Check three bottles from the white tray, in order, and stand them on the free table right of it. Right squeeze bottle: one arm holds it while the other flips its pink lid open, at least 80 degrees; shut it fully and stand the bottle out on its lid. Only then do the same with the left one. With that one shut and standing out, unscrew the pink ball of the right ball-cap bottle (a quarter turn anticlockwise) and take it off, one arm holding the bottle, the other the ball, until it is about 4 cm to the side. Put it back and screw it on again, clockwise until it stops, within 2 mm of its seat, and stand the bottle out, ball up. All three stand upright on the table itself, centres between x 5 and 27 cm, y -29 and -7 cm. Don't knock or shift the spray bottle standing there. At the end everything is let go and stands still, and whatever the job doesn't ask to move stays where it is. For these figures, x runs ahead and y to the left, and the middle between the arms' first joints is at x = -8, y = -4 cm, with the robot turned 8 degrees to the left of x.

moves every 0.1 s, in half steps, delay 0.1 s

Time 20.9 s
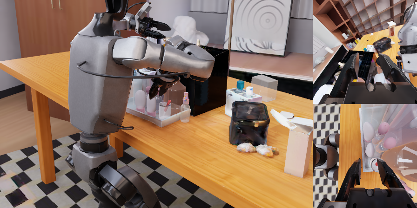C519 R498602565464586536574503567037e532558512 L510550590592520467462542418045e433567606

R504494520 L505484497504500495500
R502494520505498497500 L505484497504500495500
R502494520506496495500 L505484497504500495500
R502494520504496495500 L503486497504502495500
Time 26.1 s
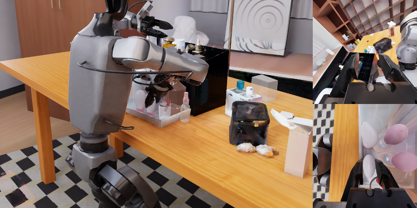C519 R493613572463587532570504571027e529564520 L511548589592519466461544419045e435567607

R504488514505500497487 L498492499
R504488514505500497488 L499492497
R504488514505500497488 L500492500
R505488512505500497490 L500492500
R505488512505500497490 L500492500
R505488512505500497490 L501492498
R505488512505500497490 L500492500
R505488512505500497490 L500492500
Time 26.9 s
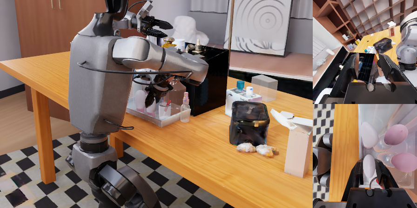C519 R494613572463587532570504571026e529564521 L511548589592519466461544419045e435567607

R503490509 L500494500
R500494506 L500494500
R501498503 L500494500
L499494497
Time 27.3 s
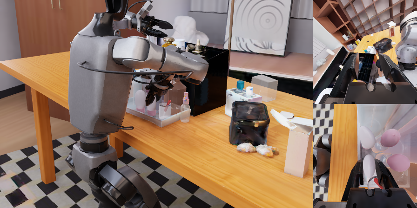C519 R494611573464587533570502571026e529563521 L511548589592519466461544419045e435567607

L499494497
L500494500
L500494500
L500494500
L500494500
L500494500
L500494500
R501498503 L500494500
R503496503 L500494500
R501488503 L500496500
R499482502 L500496500
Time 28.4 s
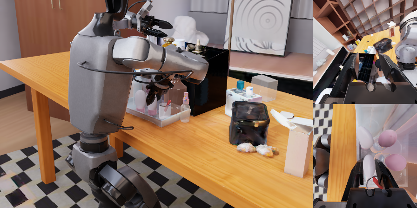C519 R495611574465587534571501571026e529562521 L511548589592519466461544419045e435567607

R498472499 L500494500
R497468497 L500496500
R495470496 L500496500
R495470494501500504490 L500496500
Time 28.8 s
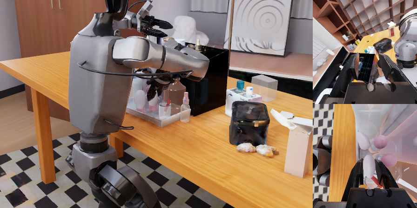C519 R495607575465587535571500571026e530560522 L511548589592518466461544419045e435567607

R497468491503502505490 L500496500
R499466489504502508490 L500496500
R497464491504502508490 L500496500
R497464491504502508490 L500496500
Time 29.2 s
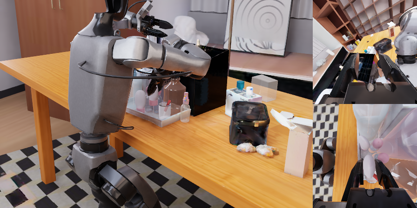C519 R496601574464586537572501569026e531558520 L511548589592518466461544419045e435567607

R497464491504502508490 L500496500
R499464491505502506490
R496470492503500505490 L500496500
R499472489506502508490 L500496500504500499500
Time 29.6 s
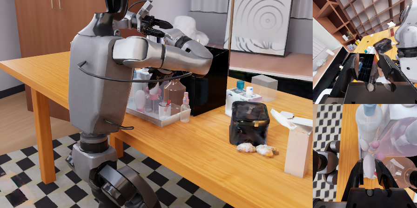C519 R496595573462583540573501568026e532556517 L511548589592518466461544419045e435567607

R504470489507504511490 L500498500507502498500
R505468489510506514490 L501502498509502499500
R501468490510506516490 L503502499509500499500
R502470488510506516490 L502504501509500499500
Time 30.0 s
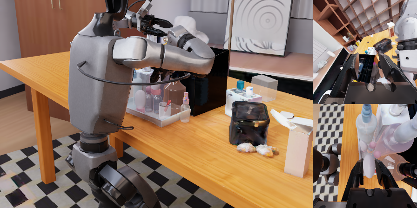C519 R498590571460579546576501565026e533555513 L511547588592518465461547421045e435567607

R499476491507504513490 L502504501506500500500
R500476492508504513490 L502502501509500499500
R501474490510506516490 L503506499511502499500
R506472487511508518490 L501504498513502498500
